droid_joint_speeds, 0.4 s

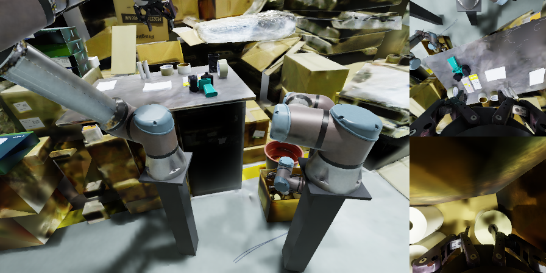R joints 72 17 104 -210 -90 -18, 327 -248 102, -1 0 -100, -1 100 0, 58. L joints 73 -126 112 -102 -82 -14, 370 341 1080, 46 0 -89, 2 100 0, 88. Camera -475 19 1159, 79 17 -58, 16 -98 -8

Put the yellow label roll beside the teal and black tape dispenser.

[0.00, 0.04, -0.05, 0.02, 0.00, 0.00, 0.80, 0.00, 0.00, 0.00, 0.00, 0.00, 0.00, 0.00]
